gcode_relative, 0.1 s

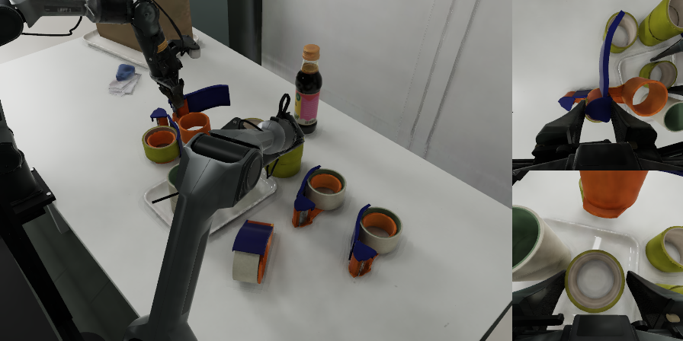R 375 4 45, -14 58 -80, 97 24 0, 99. L 373 210 146, 17 -9 -98, -26 -97 4, 40. Camera -74 -582 749, 48 54 -69, 75 -66 0

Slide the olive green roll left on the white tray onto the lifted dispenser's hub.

T1 G91 G1 X0.0 Y0.0 Z0.0 A0.0 B0.0 C0.0 S58.1
T2 G91 G1 X0.0 Y0.0 Z0.0 A0.0 B0.0 C0.0 S0.0
